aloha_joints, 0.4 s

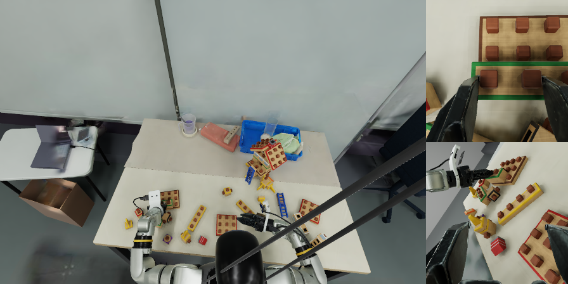R joints -9 -52 3 -17 90 50 25, 251 -61 134, 34 92 -21, 56 -38 -73, 61. L joints -16 56 9 0 -71 64 21, 329 315 60, 68 14 -72, 19 -98 -2, 45. Camera -103 78 1016, 66 -1 -75, 2 -100 3
[-0.278, 0.970, 0.157, -0.007, -1.241, 1.115, 0.365, 0.55, -0.153, -0.904, 0.059, -0.302, 1.577, 0.879, 0.443, 0.74]

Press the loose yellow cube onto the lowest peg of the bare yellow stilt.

[-0.273, 0.972, 0.165, -0.018, -1.236, 1.111, 0.356, 0.00, -0.249, -0.888, 0.109, -0.288, 1.571, 0.898, 0.288, 0.96]
